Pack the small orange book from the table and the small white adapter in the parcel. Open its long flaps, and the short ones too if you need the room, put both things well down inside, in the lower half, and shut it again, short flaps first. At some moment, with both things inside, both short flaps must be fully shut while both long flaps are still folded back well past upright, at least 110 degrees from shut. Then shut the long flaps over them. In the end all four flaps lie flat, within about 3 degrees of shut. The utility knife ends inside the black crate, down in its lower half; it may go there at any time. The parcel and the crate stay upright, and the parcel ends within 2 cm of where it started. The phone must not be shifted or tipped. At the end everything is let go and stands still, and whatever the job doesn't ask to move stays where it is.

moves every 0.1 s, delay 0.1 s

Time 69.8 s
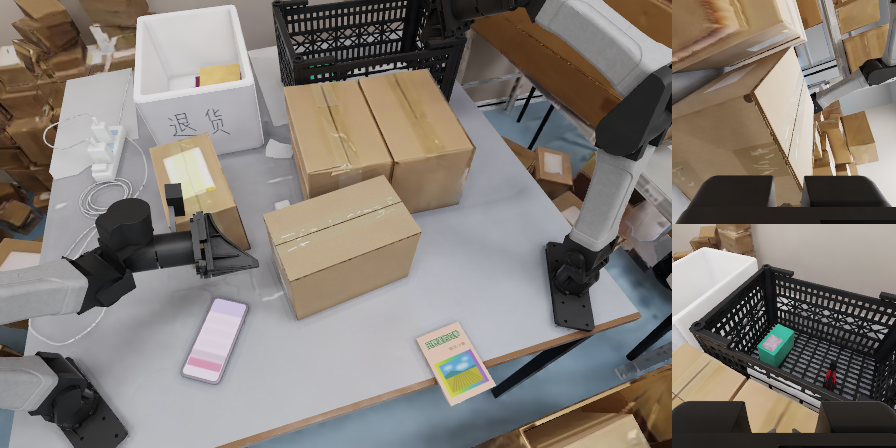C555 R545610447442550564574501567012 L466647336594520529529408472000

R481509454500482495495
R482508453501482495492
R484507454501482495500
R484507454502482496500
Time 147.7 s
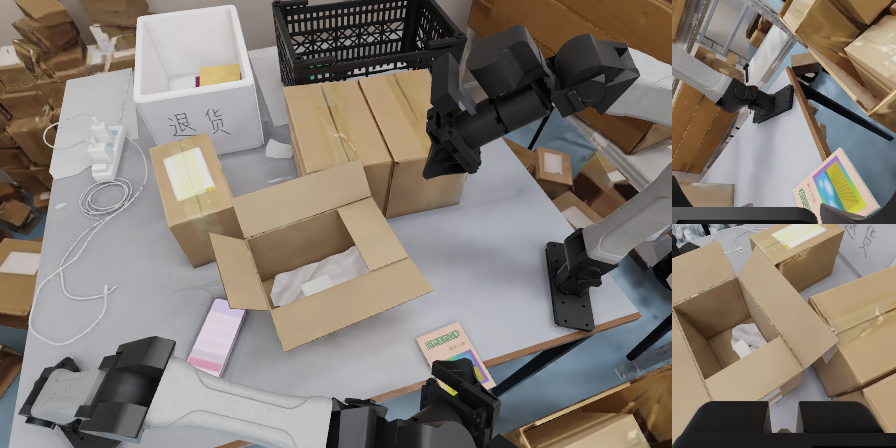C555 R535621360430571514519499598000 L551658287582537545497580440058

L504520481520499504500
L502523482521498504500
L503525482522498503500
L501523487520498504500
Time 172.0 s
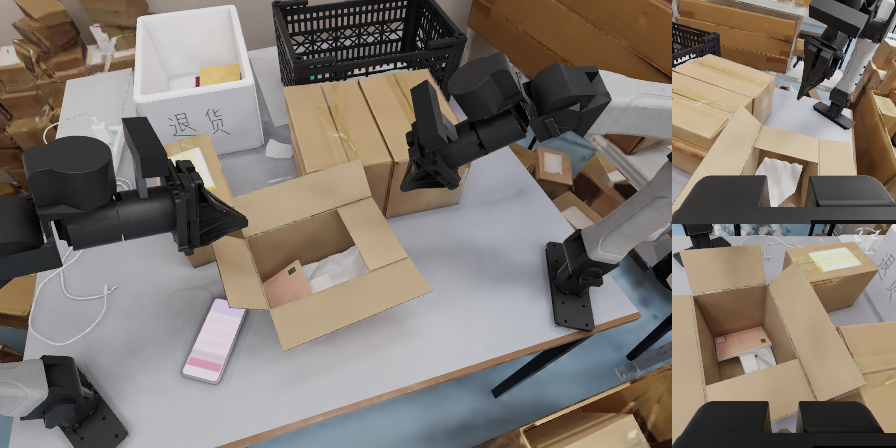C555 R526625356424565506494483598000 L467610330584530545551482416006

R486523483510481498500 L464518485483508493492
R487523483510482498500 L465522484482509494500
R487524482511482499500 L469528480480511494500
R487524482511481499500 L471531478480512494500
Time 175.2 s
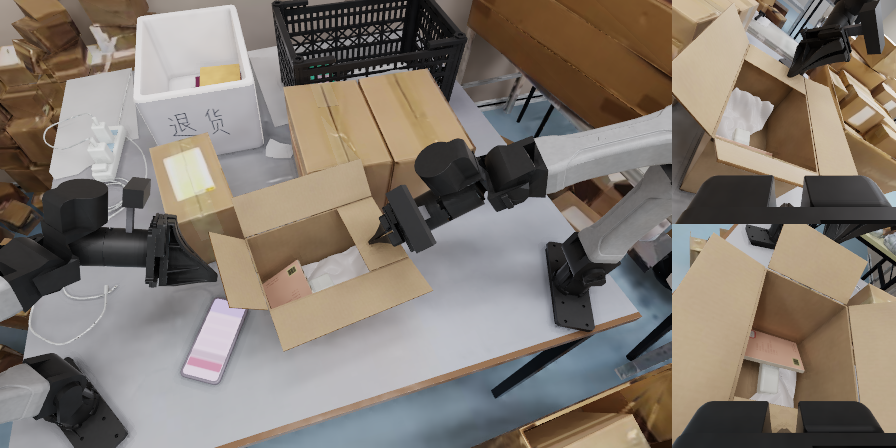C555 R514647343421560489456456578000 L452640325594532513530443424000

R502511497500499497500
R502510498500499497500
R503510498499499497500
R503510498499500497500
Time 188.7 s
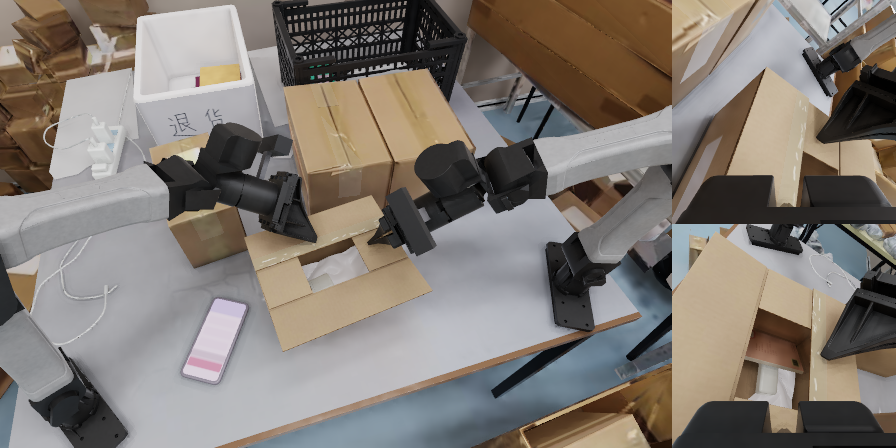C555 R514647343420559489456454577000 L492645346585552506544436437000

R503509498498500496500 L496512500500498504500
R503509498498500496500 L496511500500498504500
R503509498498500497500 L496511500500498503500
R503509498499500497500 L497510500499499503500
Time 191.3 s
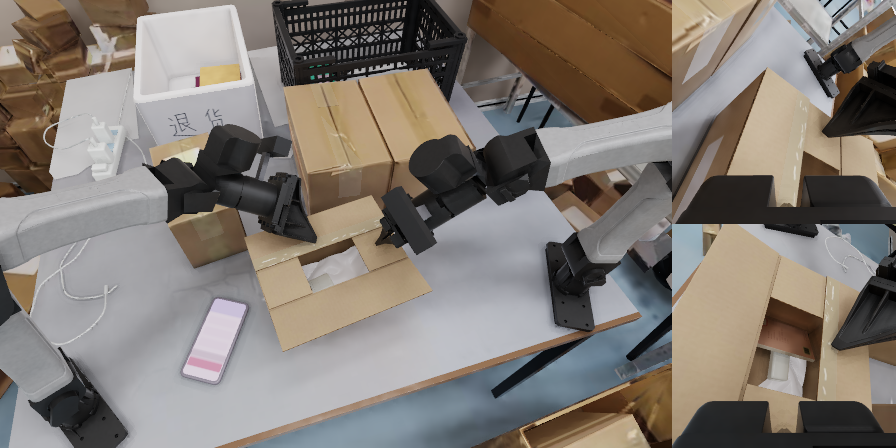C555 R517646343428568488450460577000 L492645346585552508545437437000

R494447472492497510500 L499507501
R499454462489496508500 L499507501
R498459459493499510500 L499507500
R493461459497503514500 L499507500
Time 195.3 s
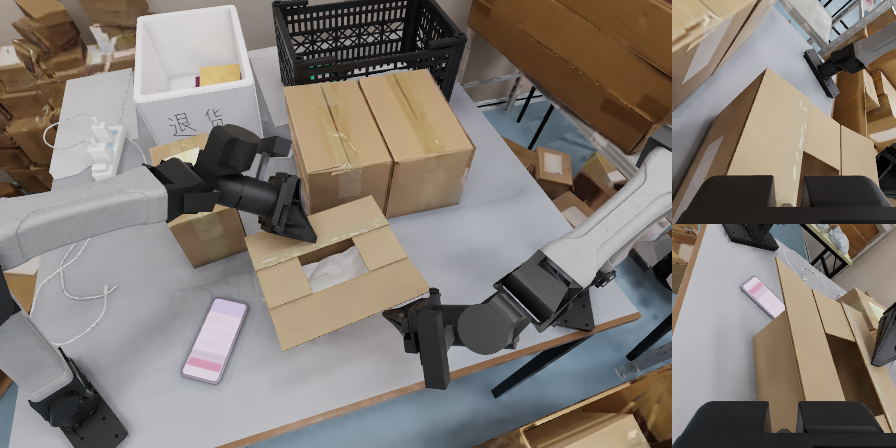C555 R519655314414545523487436576000 L492645346585552508545437437000

R497496500 L499507500
R497496499 L499507501
R497496499 L499507501
R497497499 L499507500
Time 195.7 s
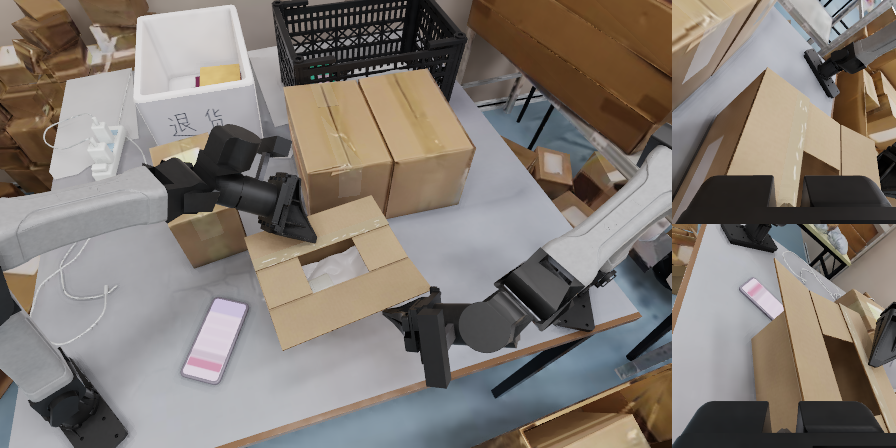C555 R519654314414545523487437576000 L492645346585552508545437437000

R498499500 L499507500
L499507500
L499507500
L499507500
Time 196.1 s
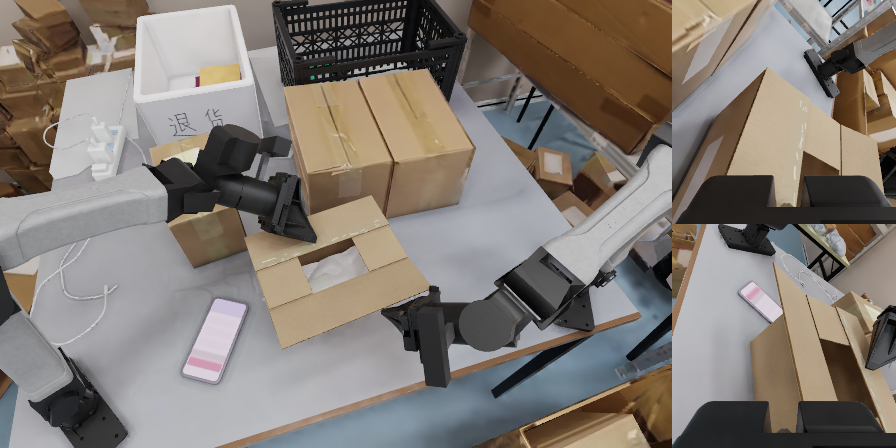C555 R518653314413545523487437577000 L492645346585552508545437437000

L499507500
L499507500
L499507500
L499507500
L499507500
L499507500
L499507501
L499507501
L499507500
R498491499 L499507500
R496483498 L499507500
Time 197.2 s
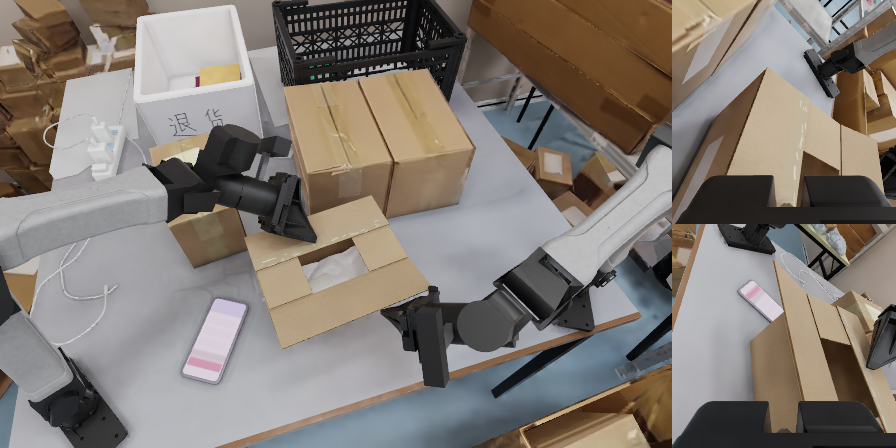C555 R518654314414545523487436576000 L492645346585552508545437437000

R492475499 L499507500
R490473501 L499507500
R490475505 L499507501
R490478507 L499507501
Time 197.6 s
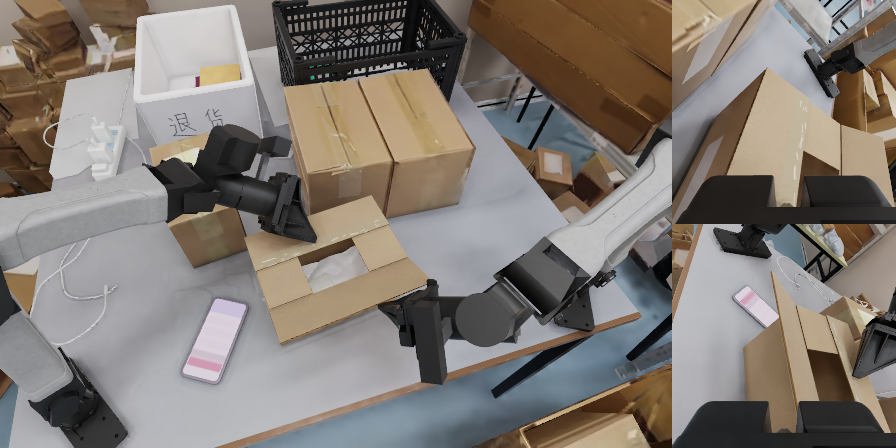C555 R516647314414545524488436576000 L492645346585552508545437437000

R490480508 L499507500
R489482509 L499507500
R489483510499497501500 L499507500
R489485510499497501500 L499507500
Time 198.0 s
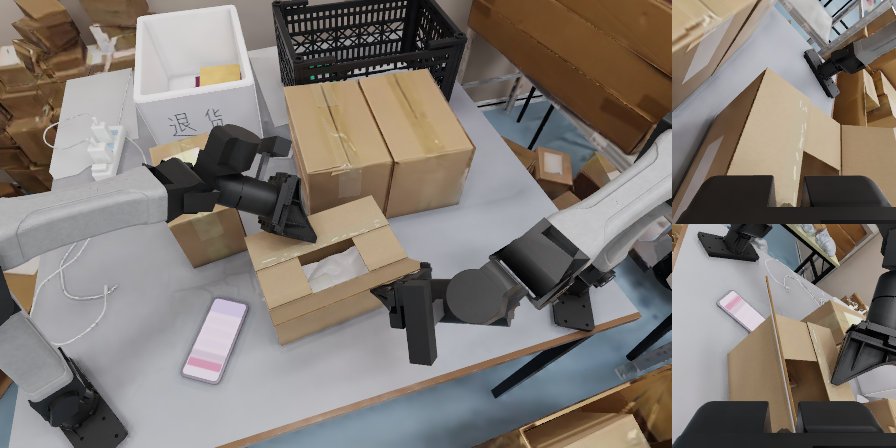C555 R512640318414544526490436576000 L492645346585552508545437437000

R489487511499496500500 L499507500
R489487513498497500500 L499507500
R489490515498497500500 L499507500
R489492515499497500500 L499507500
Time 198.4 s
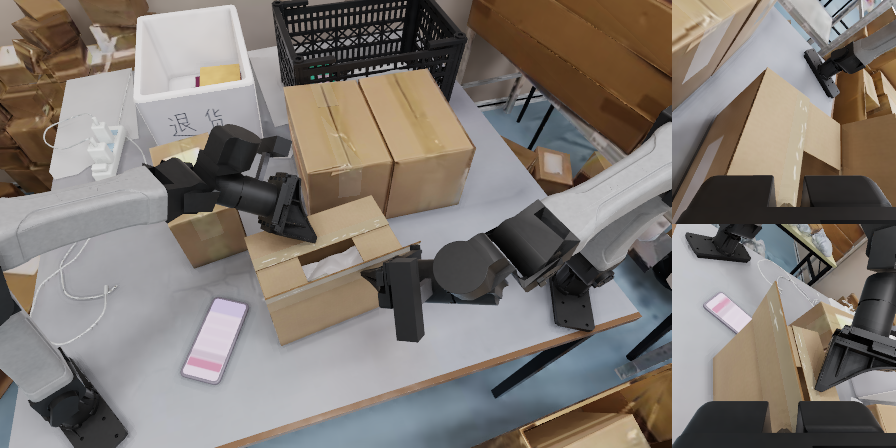C555 R509637324414544526490436576000 L492645346585552508545437437000

R490497516499496500500 L499507501
R489499516499496501500 L499507500
R490503516499496501500 L499507500
R493510516499496500500 L499507500
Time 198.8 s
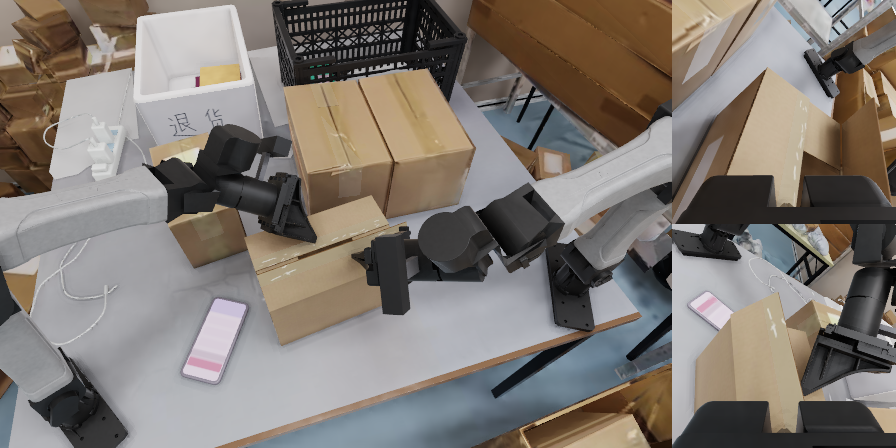C555 R505635331414544526491436576000 L492645346585552508545437437000

R496518514500496499500 L499507501
R500526514500496497500 L499507501
R503525508500496496500 L499507500
R504525505500496496500 L500507500
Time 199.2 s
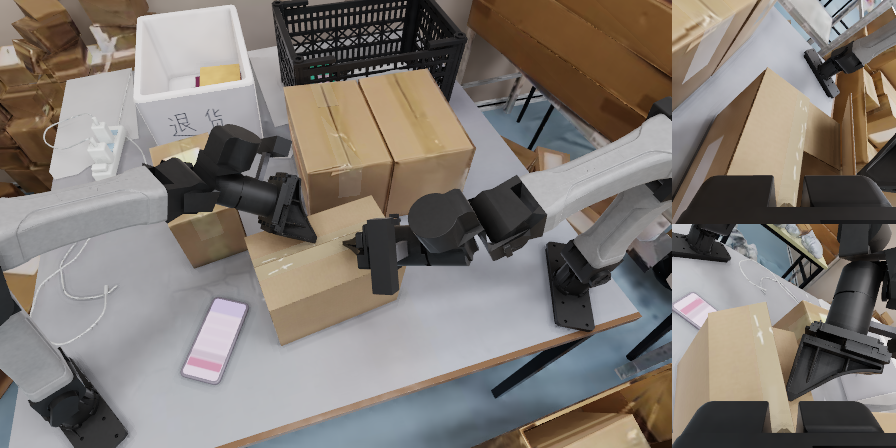C555 R502637338413542526492436576000 L492645346585552508545437437000

R504524502500496497500 L499507500
R505525503500496497500 L499507500
R506523501500497497500 L499507501
R506522500499497497500 L499507501
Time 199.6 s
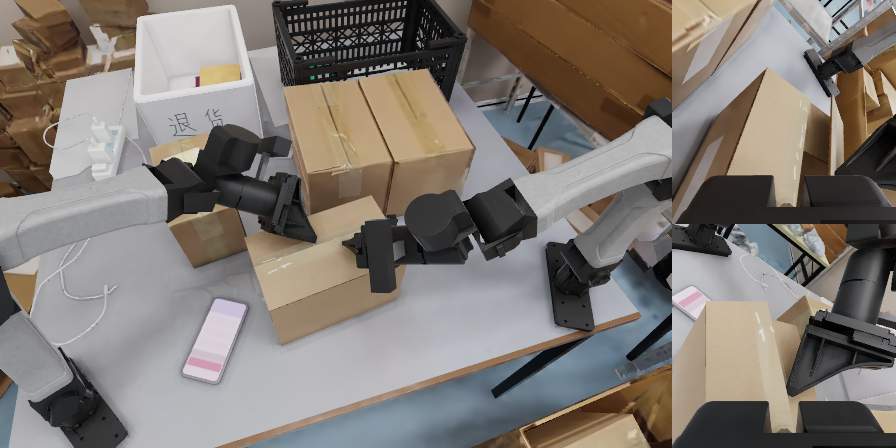C555 R502640339413542525491436576000 L492645346585552508545437437000

R506520499499497497500 L499507500
R506521499499497497500 L499507500
R507522499499497497500 L499507500
R507523500499497497500 L499507500
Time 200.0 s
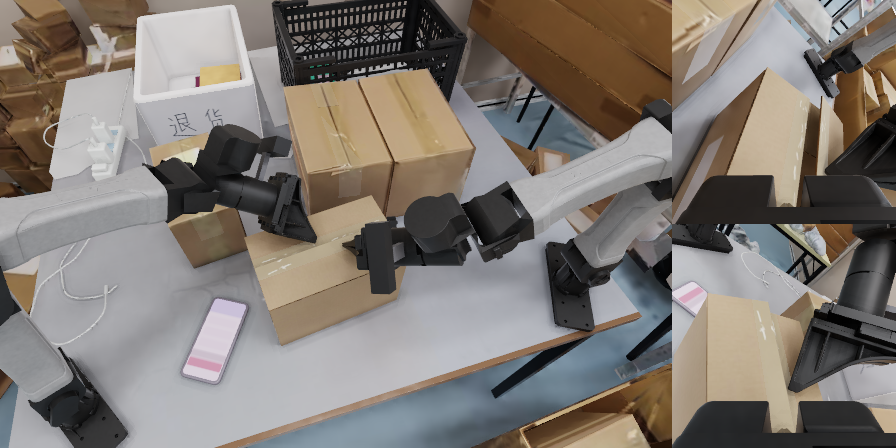C555 R502643340413542525491436576000 L492645346585552508545437437000

R507521499499497497500 L499507500
R506517499500498497500 L499507500
R506514498500498497500 L499507500
R505513498499498497500 L499507500
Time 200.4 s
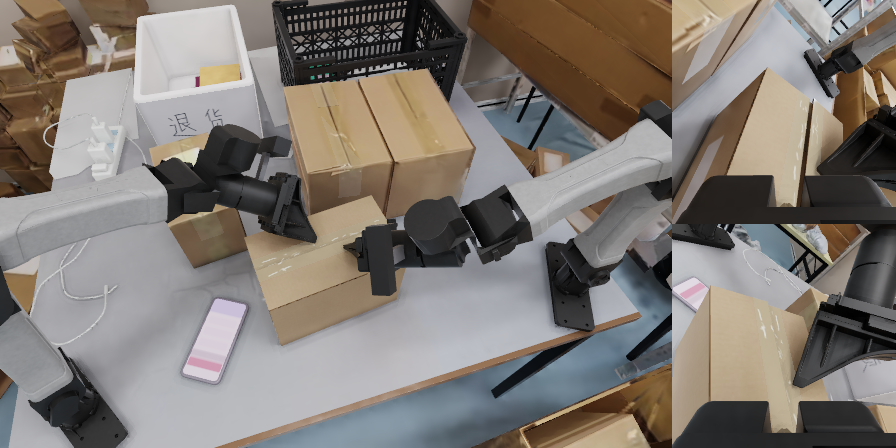C555 R503645341413542525491436576000 L492645346585552508545437437000

R505513498499498497500 L499507500
R505513498499498498500 L499507500
R505512498499498498500 L499507501
R504509498 L499507500
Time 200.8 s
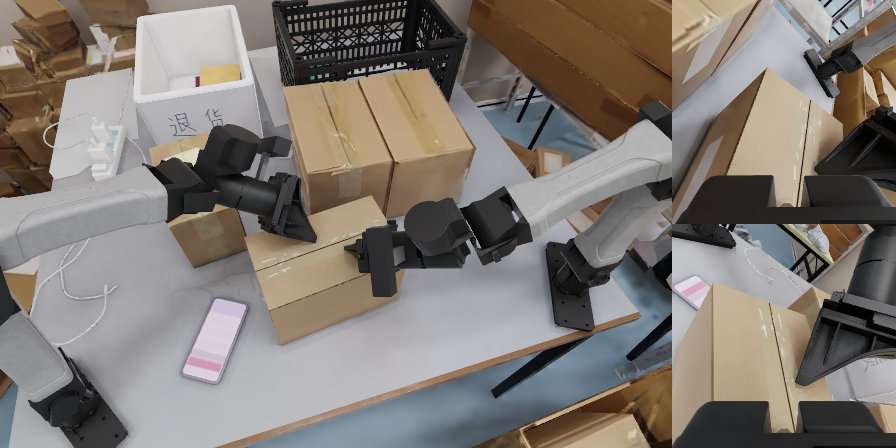C555 R503646340413542525490436576000 L492645346585552508545437437000

R504508499 L499507500
R504508499 L499507500
R504508499 L499507500
R504508499 L499507500
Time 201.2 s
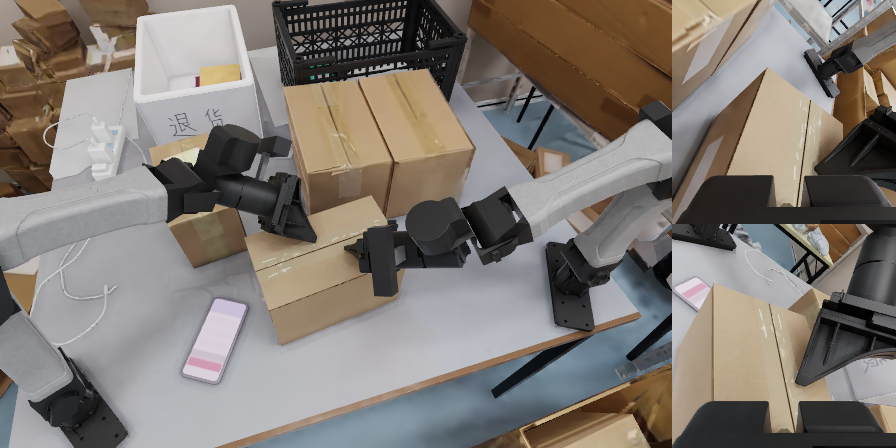C555 R503646340412542524490436576000 L492645346585552508545437437000

R503507499 L499507500
R502507499 L499507501
R502507499 L499507501
R502506499 L499507500
R502506499 L499507500
R501505499 L499507500
R501505499 L499507500
R501505499 L499507500
R501505499 L499507500
R501505499 L499507500
R501505499 L499507500
R501505499 L499507501
R501505499 L499507501
R501505499 L499507500
R502504501 L501512502
R503504502500500500500 L502517504498500503500
R505503506 L503518508498500503500
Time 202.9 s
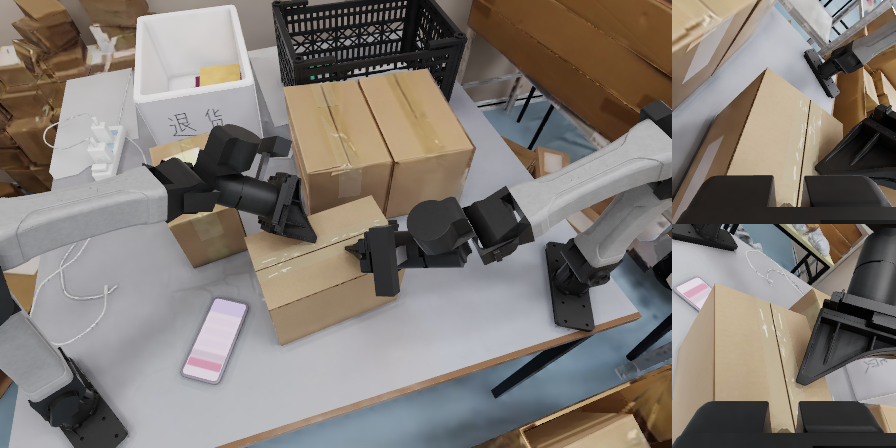C555 R504646340412542523490436576000 L492645346585552508545437437000

R507504510 L505519510497500504500
R508504514 L508519513497500504500
R508504517 L510520518498500503500
R509504521502502498500 L510520521499499503500
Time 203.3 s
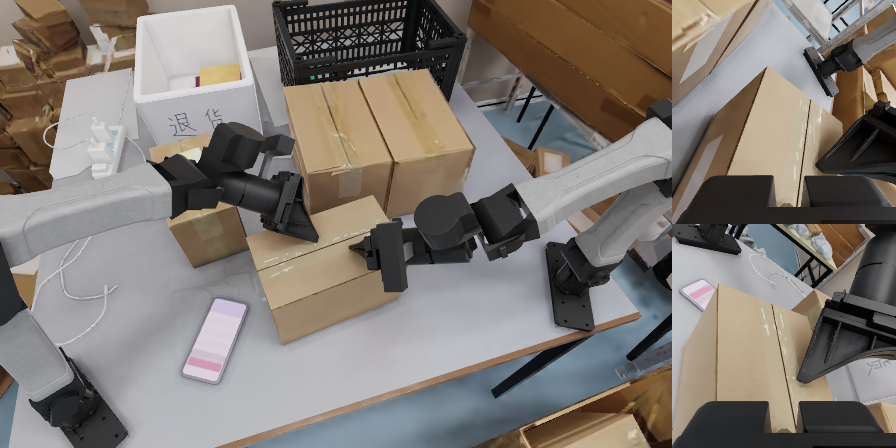C555 R506646341411542520488438577000 L493645346585553505544435438000

R509504523502503498500 L510520524500499504500
R509505526503503498500 L510519526501498504500
R509505528504504498500 L510518528502498503500
R506505524504505498500 L506518525503497503500
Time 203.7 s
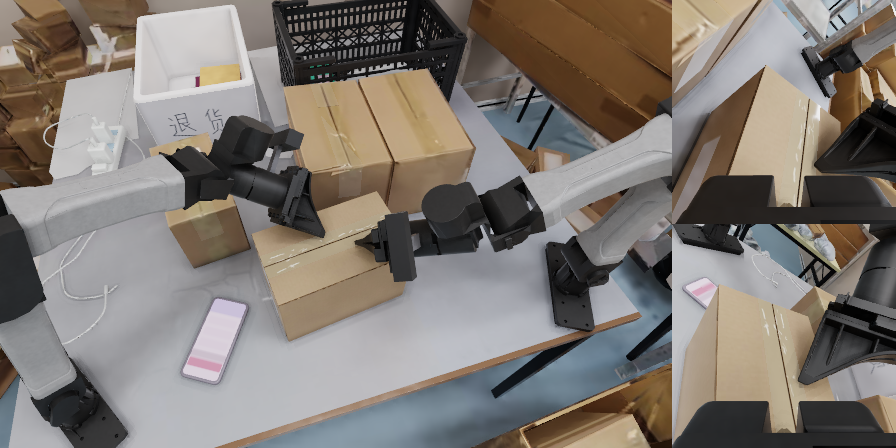C555 R508646344411542517486439578000 L496645349585553502543433439000

R505505524504505498500 L506517525503497503500
R506506524504505498500 L506517525504497504500
R506506525505506498500 L506516526504497503500
R506506525505506498500 L505515526505496503500
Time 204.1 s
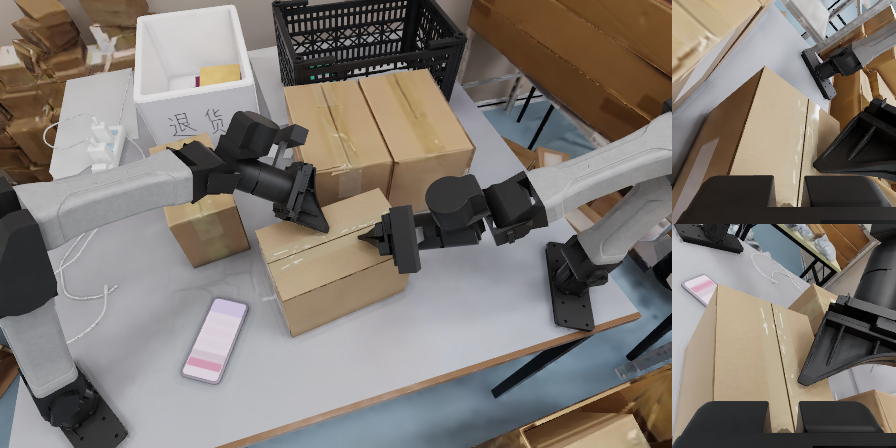C555 R510646346411542516486439578000 L497645352585553501543433439000

R506507525505506497500 L505513526505496503500
R506507524505506497500 L505512526505496503500
R505508524505506497500 L504511525505497502500
R505509523505506497500 L504509524505497502500
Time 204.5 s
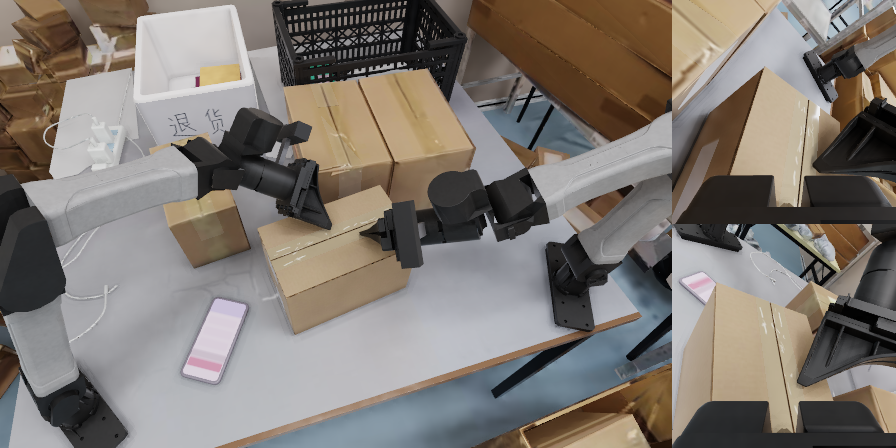C555 R510646348411542516485439578000 L498645353585553502543433439000

R505509521504507497500 L503509523505497502500
R504509520504507497500 L503510522505497501500
R504509520504507497500 L502510521505497501500
R504509519504507497500 L502510521505497501500
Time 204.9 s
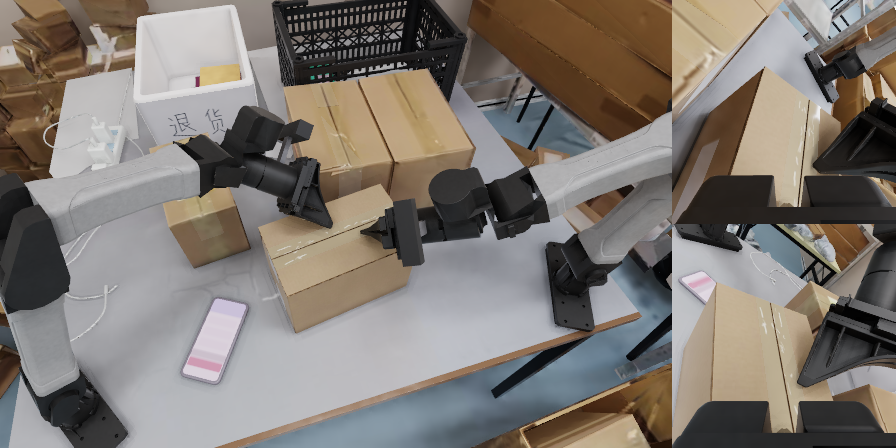C555 R511646349410542515485439578000 L499645354584554502544433440000

R504508519504507497500 L502510521505497501500
R504508519504507497500 L502510521505497501500
R504509519504507497500 L501509519505497502500
R504508519504507497500 L499509515504497503500
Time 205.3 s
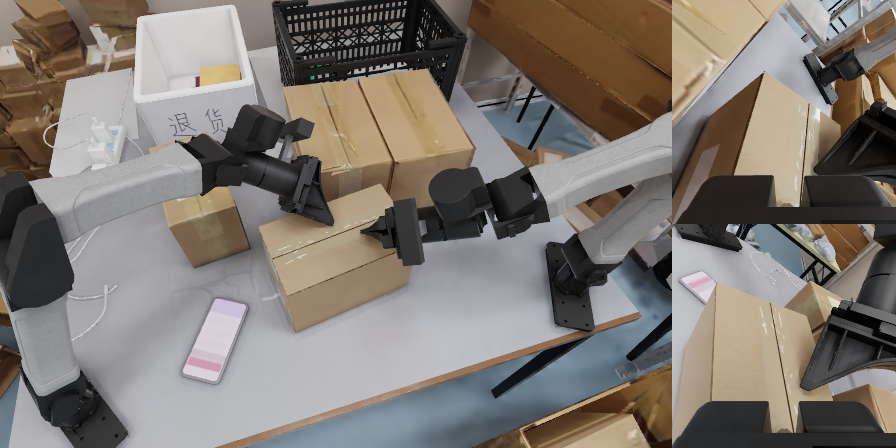C555 R511646349410542515485439578000 L499645355585553502543433439000

R504508518504507497500 L499509514504496503500
R503508518504507497500 L499509513504496503500
R503508517504507497500 L498510512503496503500
R503508517504507497500 L498509512503496503500
R503508517504507497500 L498509512503496503500
R503509517504507497500 L498509512503496503500
R503508517504507497500 L498509512503496503500
R503508518504507497500 L498509512503496503500
R503508517504507497500 L498509512503496503500
R503508517504507497500 L498509512503497503500
R503508517504507497500 L498509512503496503500
R503508520504507497500 L499512515503496503500
R503508521504507497500 L500516518502496504500
R503508523504507497500 L500515521502496504500
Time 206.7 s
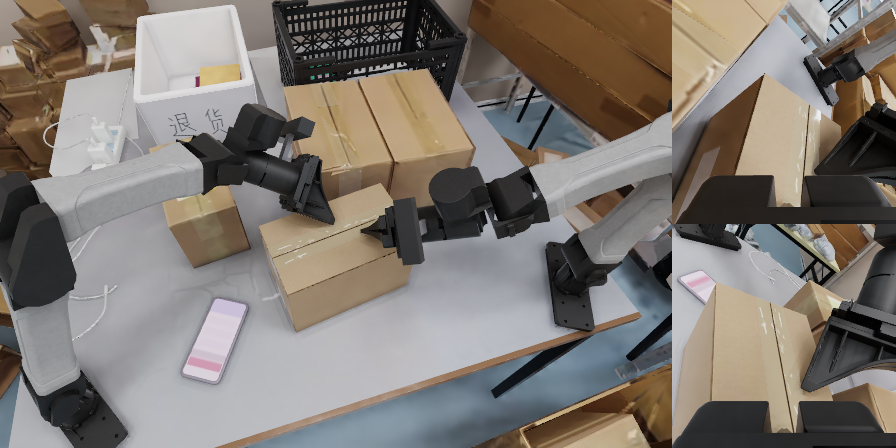C555 R511646350410542516485439578000 L500645357585552502542434438000

R503508525505507497500 L500515522502497504500
R503508523505506497500 L499515518502497504500
R503507522504506497500 L498514518502497503500
R503507522504506497500 L498513517502497503500
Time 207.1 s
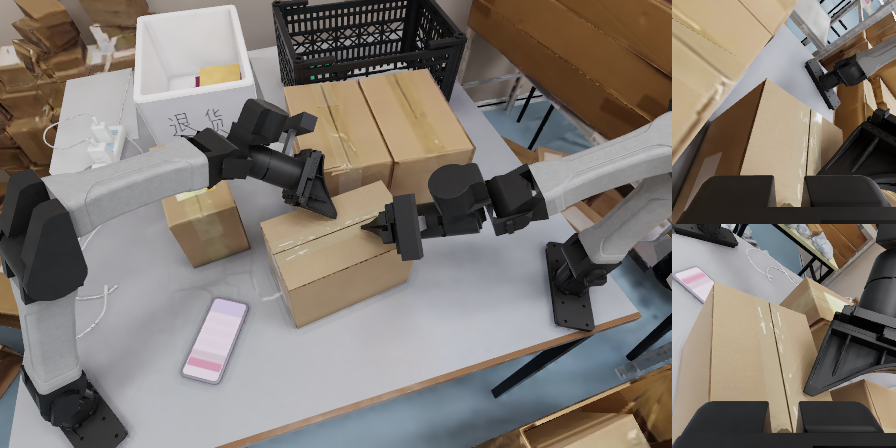C555 R511646352411542516486439578000 L501645359585552502542434438000

R502507521504506497500 L498513516502497504500
R502507521504506497500 L498511516503496504500
R502507520504506497500 L498509516503497503500
R502507520504506497500 L498509515503497503500
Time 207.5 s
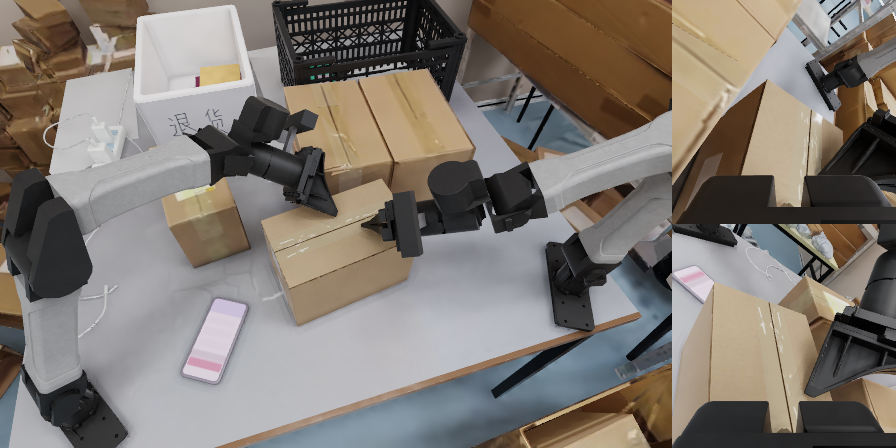C555 R511646353411542516485439578000 L501645361585552502542434438000

R502507519504506497500 L498509514503496503500
R502507518504506497500 L497509512503497503500
R502507518504506497500 L497509512502497503500
R502507517504506497500 L498509512502497503500
R502507517504506497500 L498509512502497503500
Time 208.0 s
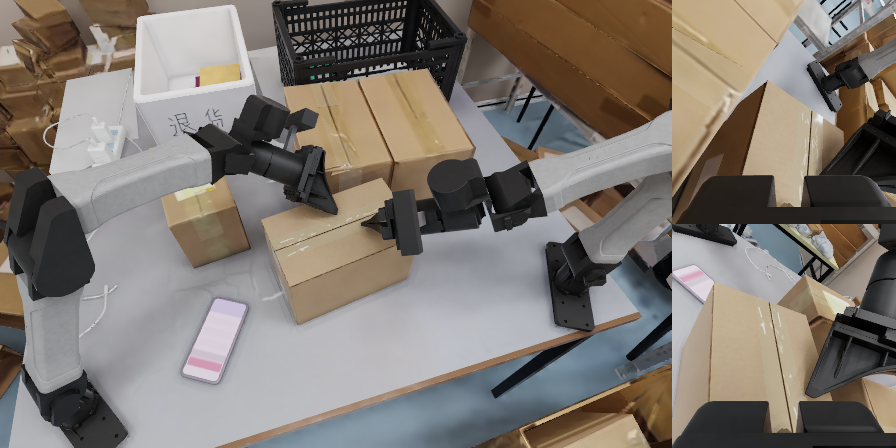C555 R511646353411542516485439578000 L501645362585552503542434438000

R502507517504506497500 L497509511503497502500
R502507517504506497500 L497509511503497502500
R502507517504506497500 L497509511502497503500
R502507517504506497500 L497509511502496503500
R502507517504506497500 L497509511502497502500
R502507517504506497500 L497509511502497502500
R502507517504506497500 L497509510502497503500
R501503510504506497500 L498505507502497503500
R500499504504506497500 L499501503502496502500
R500487503504506498500 L499490503502496502500
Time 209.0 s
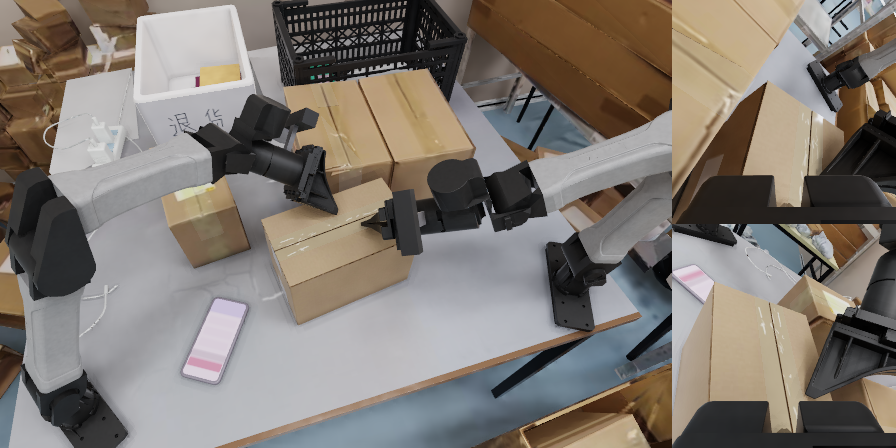C555 R511646353411542517485439578000 L501645362585553503542434438000

R499477504504506499500 L499481502502496502500
R497467504503506501500 L499470502502497502500
R495457503503505504500 L501461500
R492448502502505506500 L505451498503501495500
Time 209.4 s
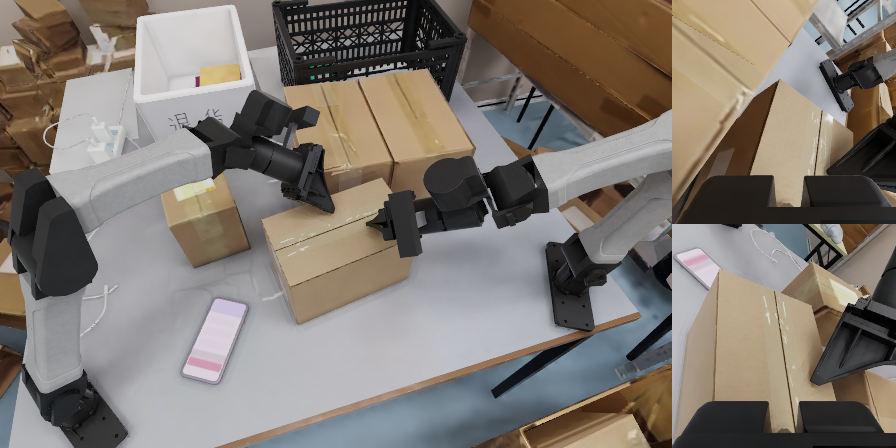C555 R514646354416550519481439577000 L499645363580559506551438440000

R489439501502504510500 L507441495504502492500
R491431504501504513525 L502436489503504491525
R496429508502504514525 L496437485503504490525
R503428511502504515540 L491439482502505490540
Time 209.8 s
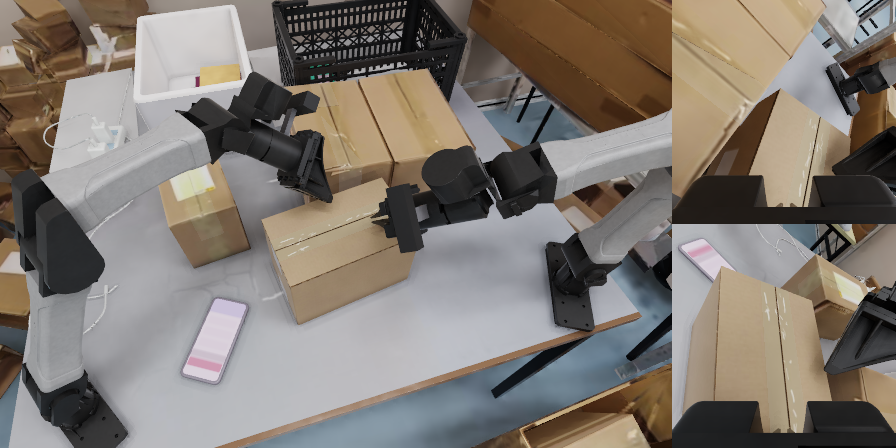C555 R516643353420556520477440576016 L498639364578562509555441441016

R506423511502503516523 L486436480502505490523
R501427511502503517539 L491433482504505487539
R501428512501503517523 L492423480506505485523
R498439509501502516513 L496427479506506485513
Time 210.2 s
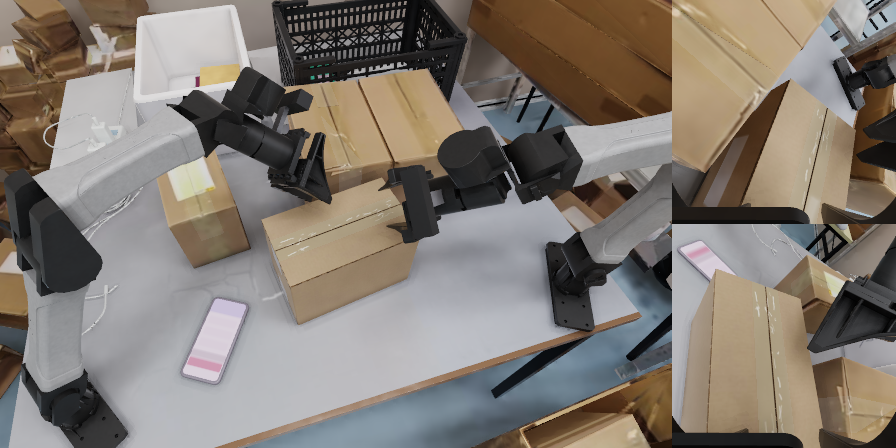C555 R520635355420556521478440577069 L494638364575566508558441443069

R501437510502502515500 L493424476505506485500
R498440508502501515500 L495430478505506485500
R496442507502501515500 L498435479505506486500
R493445505502501515500 L501439480505506486500
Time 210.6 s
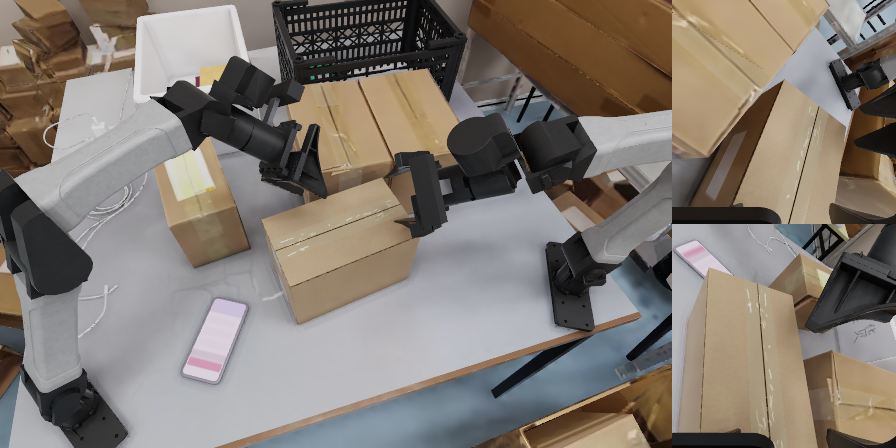C555 R523632357420556522479440577074 L491633363575565509558442443074

R493449504503501515500 L502442480504506486500
R493450505503501515500 L502444479504506486500
R493450505503501515500 L502444480504506486500
R493454504502501513500 L502448481503506487500
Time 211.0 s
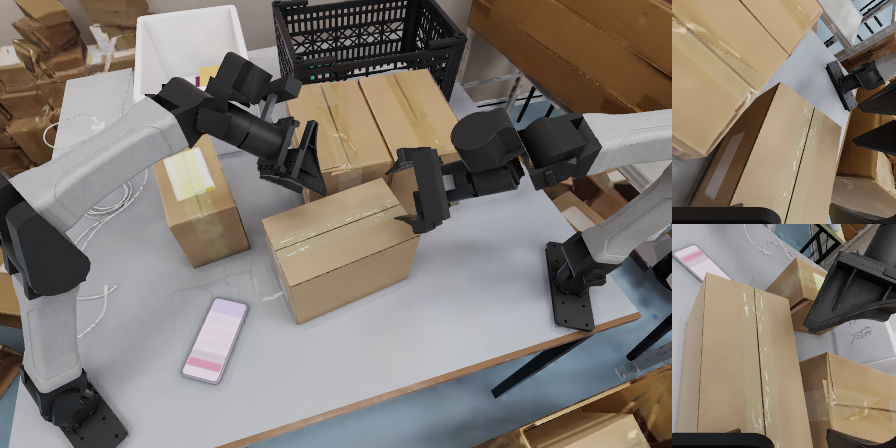C555 R522628357417552522482439577074 L491629362577563509555441441074

R495466503502501510500 L502459484502505489500
R498483503501501505500 L502477487500504493500
R500497503 L503494493498502498500
R499501503 L503505498497501500500
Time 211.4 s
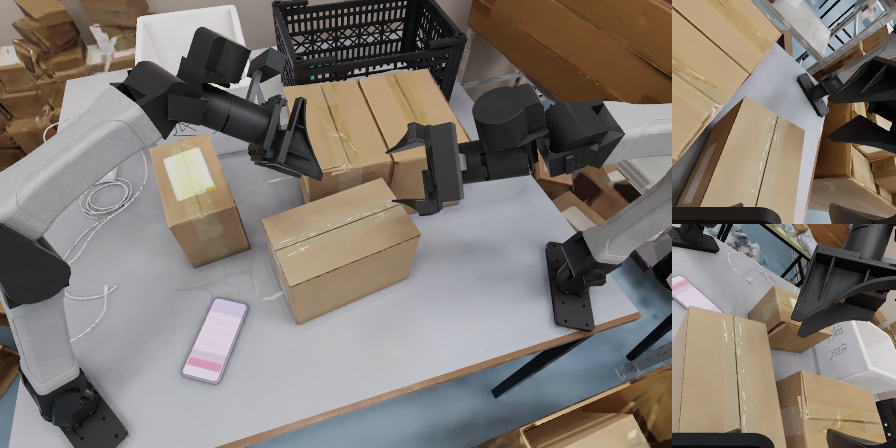C555 R521619357413544522487437576074 L491617358584554509547438436074

R499501502 L502507500
R499501501 L502509501
R499503500 L502509502
R499504500 L501509502
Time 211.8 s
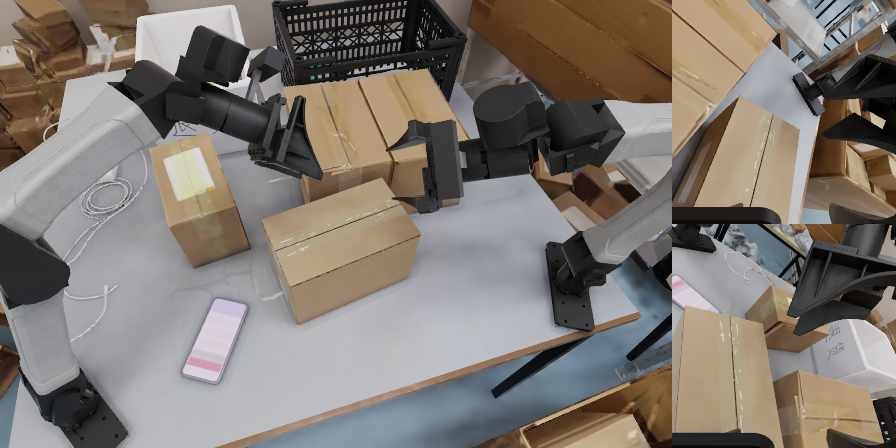C555 R521618358413543523488436576074 L491616358584553507545437437074

R499504500 L501509502
R499504500 L501509502
R499503500 L501509502
L501508502
L500507501
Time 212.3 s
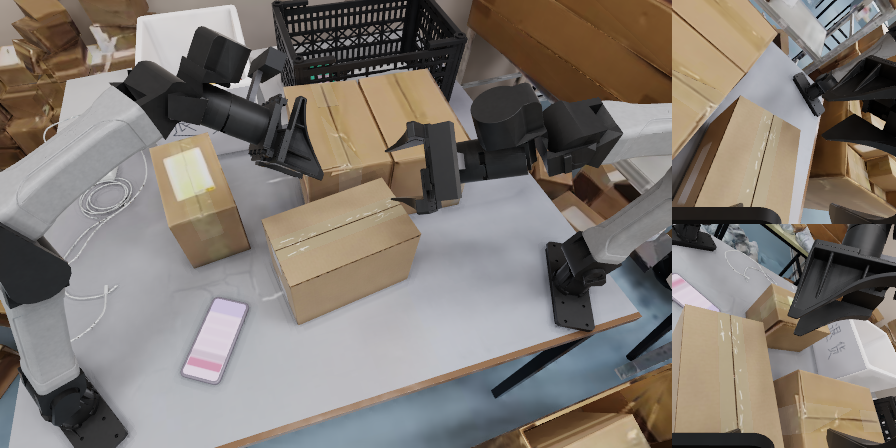C555 R521619358413544523488436576074 L491617358584554507546437437074

L500505501
L499502500
hold
hold
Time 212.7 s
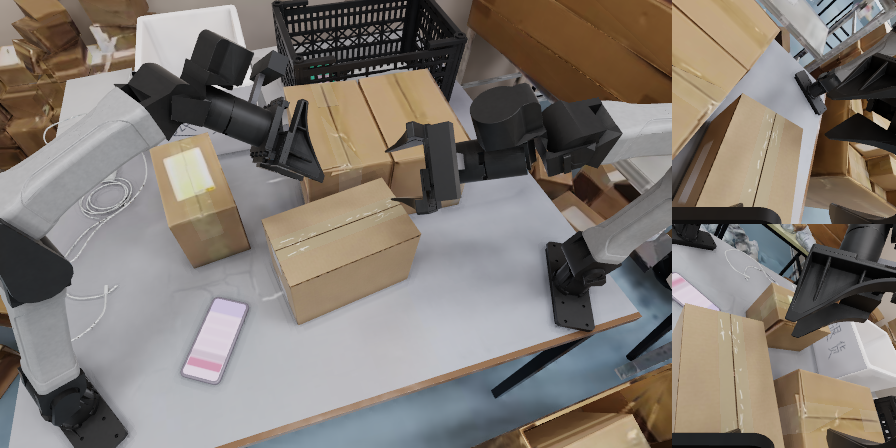C555 R521619358413544523488436576074 L491618358584554507546437438074

hold
hold
hold
hold
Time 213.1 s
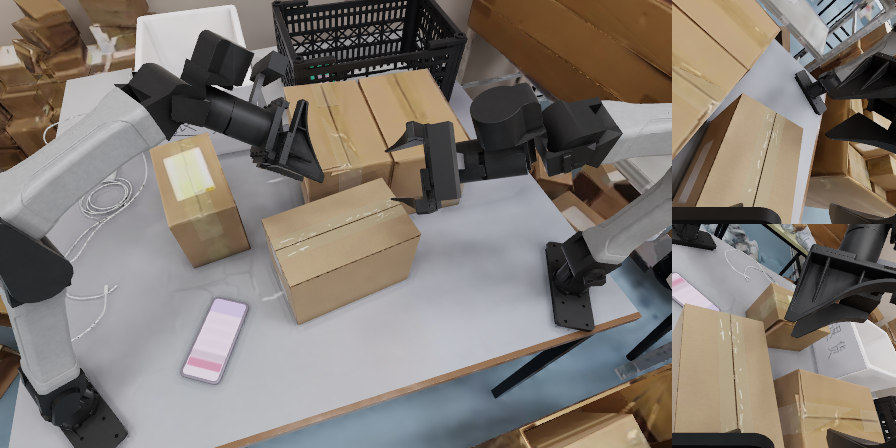C555 R521619358413544523488436576074 L491618358584554507546437438074

hold
hold
hold
hold
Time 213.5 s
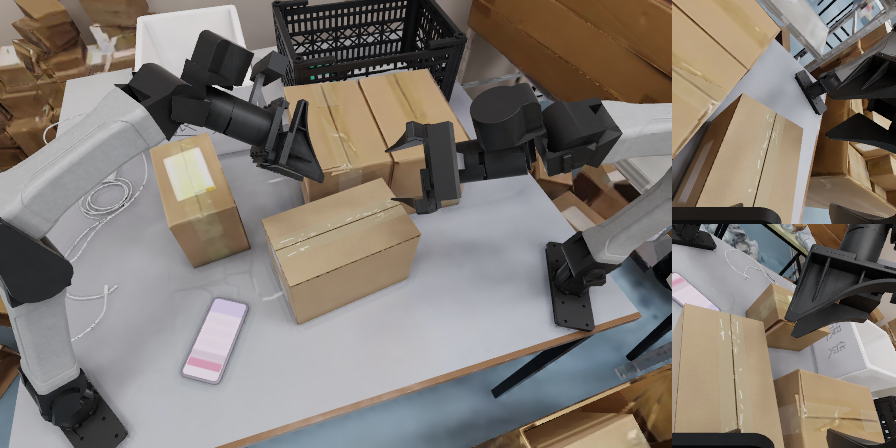C555 R521619358413544523488436576074 L491618358584555507546437438074

hold
hold
hold
hold
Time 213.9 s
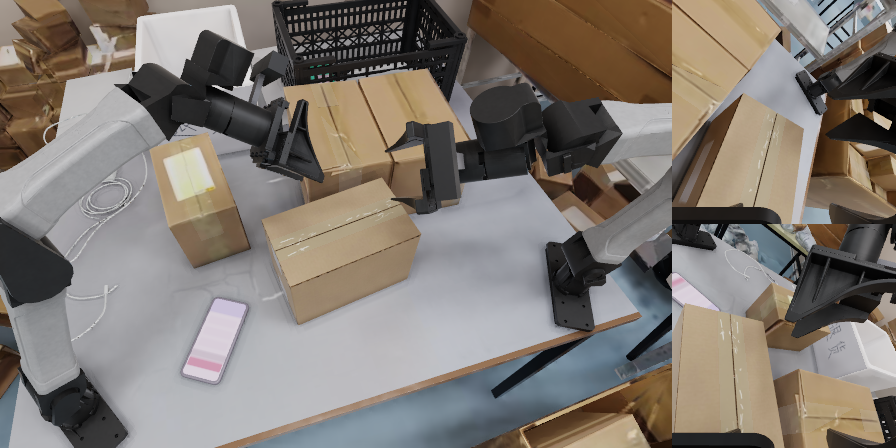C555 R521619358413544523488436576074 L491618358583555507546437438074

done
